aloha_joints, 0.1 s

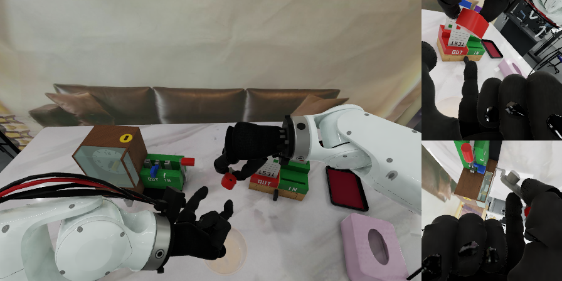R joints -43 -44 32 -89 -54 -48 -14, 433 -50 253, -31 35 -88, -42 -88 -21, 6, tips 5 -150 178, 9 -159 169, -8 -135 90, 7 -131 85, 13 -128 73. L joints 40 -40 -7 -119 177 -10 30, 392 -27 233, 95 -29 -8, -30 -86 -42, 43, tips -35 132 184, -29 183 177, -19 137 89, -7 134 77, 6 123 69. Camera 169 -13 617, 71 0 -70, -1 -100 -1
[0.698, -0.697, -0.125, -2.076, 3.086, -0.183, 0.520, 0.45, -0.035, 0.132, 0.184, -0.029, 0.183, 0.177, -0.019, 0.137, 0.089, -0.007, 0.134, 0.077, 0.006, 0.123, 0.069, -0.742, -0.765, 0.551, -1.556, -0.939, -0.831, -0.239, 0.06, 0.005, -0.150, 0.178, 0.009, -0.159, 0.169, -0.008, -0.135, 0.090, 0.007, -0.131, 0.085, 0.013, -0.128, 0.073]

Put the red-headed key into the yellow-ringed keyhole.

[0.690, -0.712, -0.132, -2.071, 3.075, -0.188, 0.525, 0.44, -0.035, 0.132, 0.184, -0.029, 0.183, 0.177, -0.019, 0.137, 0.089, -0.007, 0.134, 0.077, 0.006, 0.123, 0.069, -0.741, -0.765, 0.549, -1.556, -0.938, -0.830, -0.240, 0.00, 0.004, -0.150, 0.178, 0.009, -0.159, 0.169, -0.008, -0.135, 0.090, 0.007, -0.131, 0.085, 0.013, -0.128, 0.073]
